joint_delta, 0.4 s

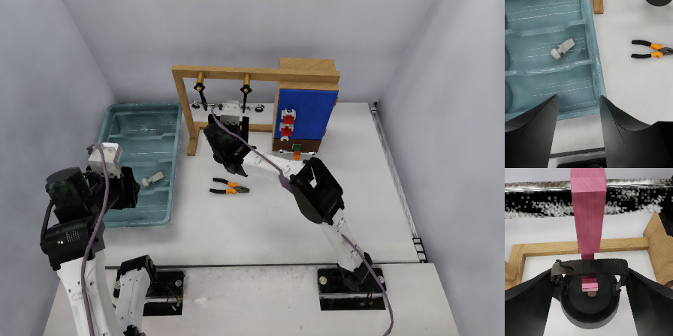R joints 49 129 101 7 54 18, 483 57 178, 97 -11 -20, -11 -99 -1, 74. L joints 16 37 64 -59 20 13, 190 312 294, 86 -10 -50, -12 -99 0, 46. Camera -167 10 942, 53 -2 -85, -2 -100 1

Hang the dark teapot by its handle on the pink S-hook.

R499504489511490490459 L500500500500500500501
